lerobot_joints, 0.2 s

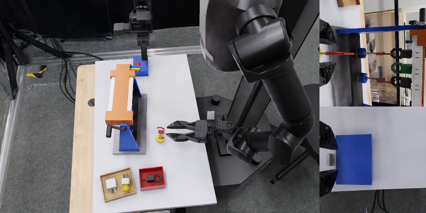R joints -22 -57 50 -102 -121 45 -62, 289 -270 87, 0 0 -100, -7 -100 0, 34. L joints 29 31 -42 -74 9 -49 30, 219 161 98, 94 -24 -23, -24 -97 0, 28. Camera 312 724 1192, -5 -53 -85, -99 10 0
{"right_j1.pos": -22.3, "right_j2.pos": -57.0, "right_j3.pos": 50.3, "right_j4.pos": -101.7, "right_j5.pos": -120.8, "right_j6.pos": 45.1, "right_j7.pos": -61.8, "right_grip.pos": 37, "left_j1.pos": 29.0, "left_j2.pos": 30.9, "left_j3.pos": -41.7, "left_j4.pos": -74.1, "left_j5.pos": 8.8, "left_j6.pos": -49.3, "left_j7.pos": 29.6, "left_grip.pos": 30}

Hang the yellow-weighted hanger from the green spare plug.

{"right_j1.pos": -22.3, "right_j2.pos": -57.0, "right_j3.pos": 50.3, "right_j4.pos": -101.7, "right_j5.pos": -120.8, "right_j6.pos": 45.1, "right_j7.pos": -61.8, "right_grip.pos": 38, "left_j1.pos": 26.6, "left_j2.pos": 29.4, "left_j3.pos": -42.2, "left_j4.pos": -70.8, "left_j5.pos": 10.9, "left_j6.pos": -47.4, "left_j7.pos": 27.6, "left_grip.pos": 29}
